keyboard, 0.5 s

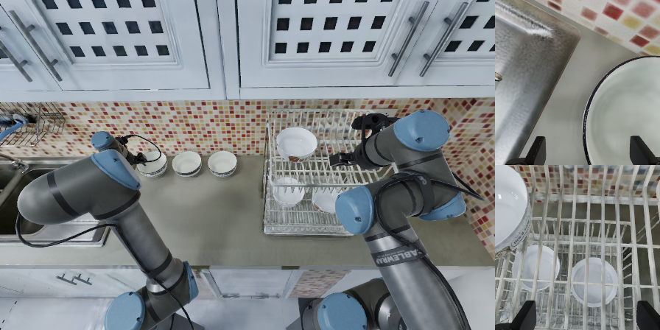R 298 556 452, -2 87 49, 100 1 3, 88. L -583 911 734, -2 94 33, 89 -14 43, 77. Camera 983, -2 78 63, 100 2 0

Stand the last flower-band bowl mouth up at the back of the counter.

L> r27 s4 q1 z10
